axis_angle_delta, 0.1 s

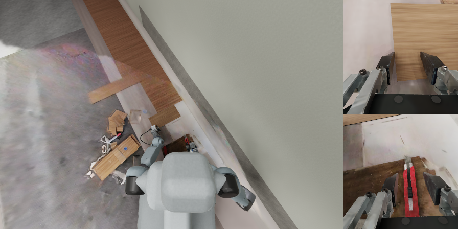R 291 -115 85, 68 23 -70, 32 -95 1, 41. L 463 228 12, 68 21 -70, 40 -91 12, 41. Camera 67 48 1481, 34 0 -94, 1 -100 0

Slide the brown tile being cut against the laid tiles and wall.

right position: 0.0 0.0 0.0; rotation: 1.00 -0.04 -0.08 0.1; gripper: 4.1
left position: 1.1 -2.2 0.0; rotation: -0.71 -0.58 -0.40 0.3; gripper: 4.0
